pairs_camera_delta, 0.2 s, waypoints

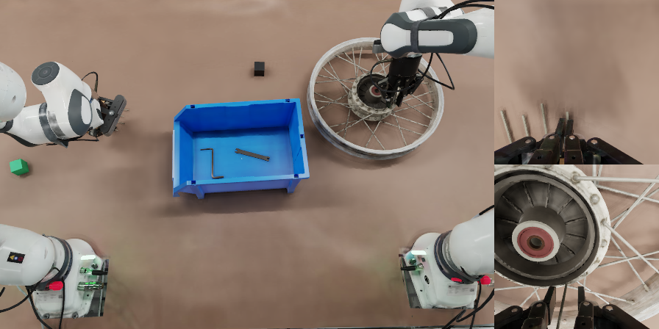R 450 -189 1078, 9 68 73, 98 -18 5, 26. L -447 -122 1162, 4 27 96, -34 91 -24, 2. Camera 1065, -1 -33 -94

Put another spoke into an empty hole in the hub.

R: position x=-1 y=-2 z=+3 rotation rx=-0.3 ry=+0.0 rz=+0.0 | L: position x=+6 y=+3 z=-2 rotation rx=-0.5 ry=-0.4 rz=-0.4 grip=-2
